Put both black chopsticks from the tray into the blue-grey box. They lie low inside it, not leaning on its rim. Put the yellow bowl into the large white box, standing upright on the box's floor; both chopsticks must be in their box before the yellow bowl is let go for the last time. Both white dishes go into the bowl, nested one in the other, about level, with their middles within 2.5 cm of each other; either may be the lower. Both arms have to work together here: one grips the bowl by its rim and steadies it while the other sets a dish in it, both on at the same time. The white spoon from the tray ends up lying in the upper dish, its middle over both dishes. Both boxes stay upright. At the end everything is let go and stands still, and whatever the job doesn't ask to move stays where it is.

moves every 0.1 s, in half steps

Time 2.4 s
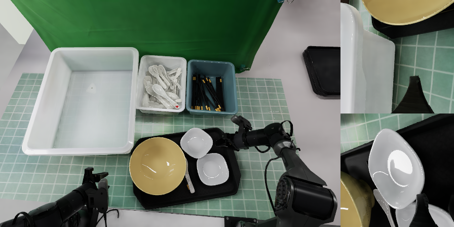C564 R554699308439579509578562490029 L447688271534581548503550413037

R496496504499498508500 L550488493511542521500
R498496500 L555488490513542521500
L559490486513544519500
L565490482513544517500
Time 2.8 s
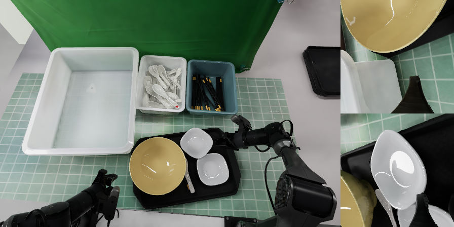C564 R554699308438578509577563490029 L453688269533583545476553419037

L563492478513542513500
L558494476513538511500
L551494478511532507500
L543494483508526505500
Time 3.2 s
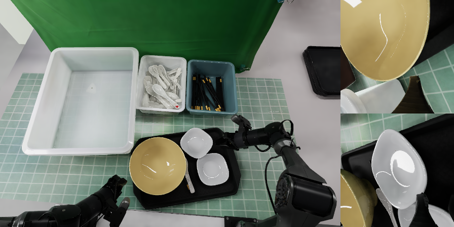C564 R554699308437577508577564491029 L460688266535583543456555429037

L537494483506520504500
L533494486504516502500
L529494486504514502500
L527494488502514502500
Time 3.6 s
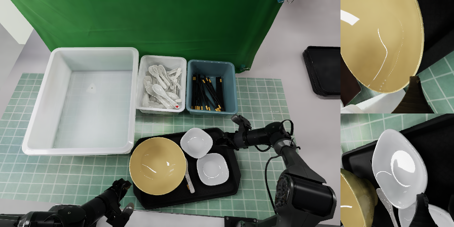C564 R554699308437577508576564491029 L463689264536583542448556435037

L527494486502514502500
L529494486502514502500
L523494488502510500500
L518494493502506498500
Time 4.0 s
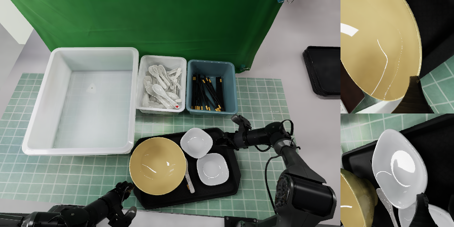C564 R554699308437577508576564491029 L465689262537583541443555439037

L514492497
L514494497
L512494497
L512494497
L512494497
L512494497
L512494497
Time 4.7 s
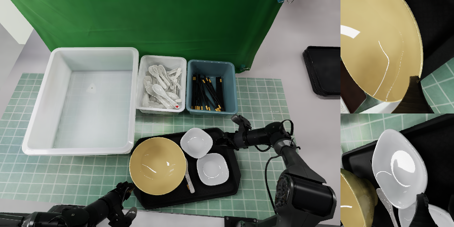C564 R554699308437577508576564491029 L466689262538583541443556440037

L510494497
L506496498
hold
hold
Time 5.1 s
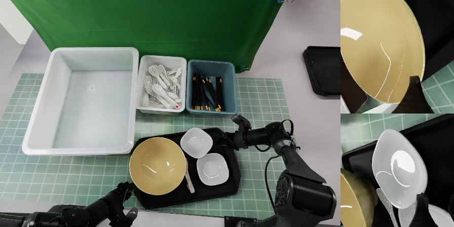C564 R554699308437577508576564491029 L467688262538583541443556440037

hold
R480514505 L515512509
R463526511500502500500 L525524520
R467524510 L523520518
R466530506 L519524519
